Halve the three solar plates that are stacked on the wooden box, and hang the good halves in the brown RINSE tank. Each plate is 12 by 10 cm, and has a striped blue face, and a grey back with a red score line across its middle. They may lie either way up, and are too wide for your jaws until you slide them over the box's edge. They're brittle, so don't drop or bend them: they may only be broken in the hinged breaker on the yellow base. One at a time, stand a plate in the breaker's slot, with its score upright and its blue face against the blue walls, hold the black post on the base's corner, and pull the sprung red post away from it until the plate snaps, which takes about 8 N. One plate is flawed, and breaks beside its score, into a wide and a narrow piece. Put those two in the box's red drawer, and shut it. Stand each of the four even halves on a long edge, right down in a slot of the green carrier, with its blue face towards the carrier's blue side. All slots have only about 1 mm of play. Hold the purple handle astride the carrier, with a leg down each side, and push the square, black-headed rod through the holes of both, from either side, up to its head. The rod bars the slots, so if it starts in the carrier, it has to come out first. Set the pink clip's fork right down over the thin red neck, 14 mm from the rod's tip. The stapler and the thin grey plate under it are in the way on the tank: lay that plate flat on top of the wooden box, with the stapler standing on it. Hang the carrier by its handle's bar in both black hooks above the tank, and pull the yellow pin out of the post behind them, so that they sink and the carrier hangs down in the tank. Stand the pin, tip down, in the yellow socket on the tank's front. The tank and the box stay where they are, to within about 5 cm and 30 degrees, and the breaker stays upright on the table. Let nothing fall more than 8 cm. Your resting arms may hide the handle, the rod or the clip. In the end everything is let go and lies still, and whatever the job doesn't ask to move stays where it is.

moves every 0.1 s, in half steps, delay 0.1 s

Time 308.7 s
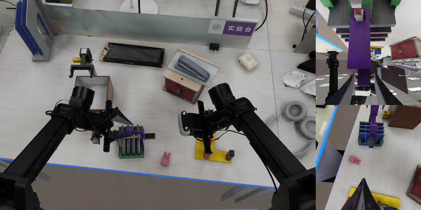C564 R521705323438578494493501600000 L478702328582557502497501600038

R567484457 L470500500497494510500
R567484452 L456484501499496511500
R565486451 L450478500497496510500
R565486451 L451476494499498511500
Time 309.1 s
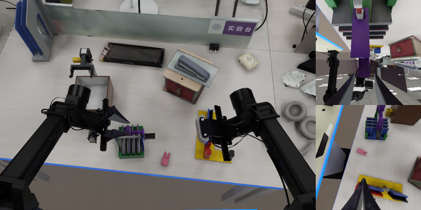C564 R533701317438578495493501600000 L475699328582558503496500600038

R566486449495498497500 L451474489498498512500
R563486450495498497500 L451474489498500512500
R563486448494498499500 L473486478501506519500
R564486446494498499500 L495498468504512527500
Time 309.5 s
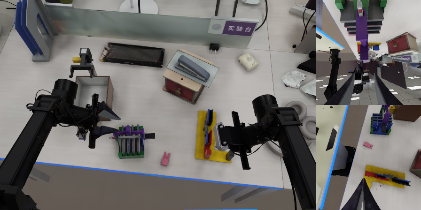C564 R545698310438578495493501600000 L469691327581559503497498600038

R561486447494498499500 L505502466506512531500
R537492461494496499500 L507502463509514537500
R515500476494496499500 L510502457511516542500
R505502487 L510500456515518544500
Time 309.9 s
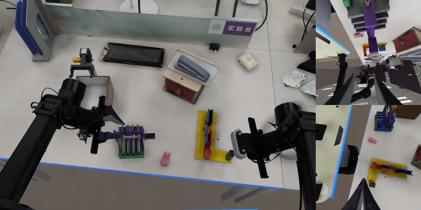C564 R553695304437578495493501600000 L474688320573568499510492599038

R506502489 L510500456516518545500
R506502489 L507500458516518545505
R504504489495500497500 L505498462516516545505
R504504489495500497500 L505498462516516545500
